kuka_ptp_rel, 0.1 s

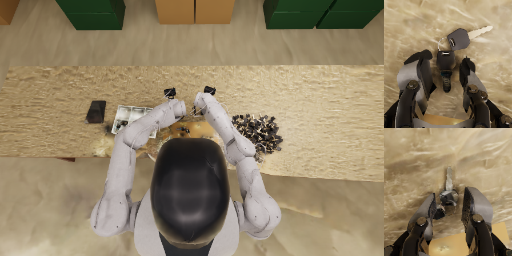R joints -21 -89 31 -37 -34 52 62, 590 -106 18, 27 -11 -96, -36 -93 0, 34. L joints -3 -90 42 -47 -65 40 -14, 601 97 18, 45 10 -89, 21 -98 0, 33. Camera 68 -20 1160, 33 1 -94, 0 -100 -1

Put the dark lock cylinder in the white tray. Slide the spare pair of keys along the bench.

R: PTP_REL {A1 -0.08, A2 -0.06, A3 0.07, A4 0.06, A5 0.04, A6 0.01, A7 -0.01}
R: GRIP(34.7)
L: PTP_REL {A1 0.08, A2 -0.08, A3 -0.01, A4 0.07, A5 0.00, A6 0.03, A7 0.02}
L: GRIP(34.3)
